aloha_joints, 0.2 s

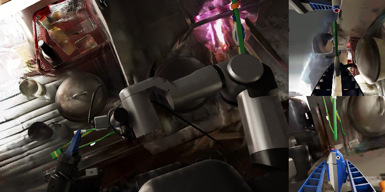R joints -77 -33 69 -110 -71 80 -77, 283 50 123, 4 24 -97, 99 -16 0, 45. L joints 28 17 8 -99 -47 -53 122, 305 213 117, 83 -56 1, 1 -1 -100, 13. Camera 183 9 1001, 19 -7 -98, -32 -95 0
[0.496, 0.293, 0.145, -1.735, -0.813, -0.923, 2.133, 0.13, -1.351, -0.568, 1.209, -1.926, -1.234, 1.388, -1.349, 0.44]

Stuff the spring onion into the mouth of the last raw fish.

[0.522, 0.260, 0.134, -1.749, -0.818, -0.915, 2.159, 0.00, -1.353, -0.570, 1.208, -1.927, -1.234, 1.388, -1.350, 0.00]
